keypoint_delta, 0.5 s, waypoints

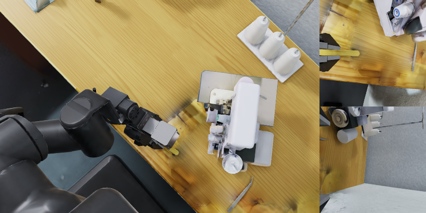R 228 884 -123, 60 28 75, 78 -2 -62, 107. L 1 1009 130, 42 86 -27, -54 0 -84, 11. Camera 1053, 0 98 22, 100 0 0

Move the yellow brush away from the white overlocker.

L397507631519500529500500514
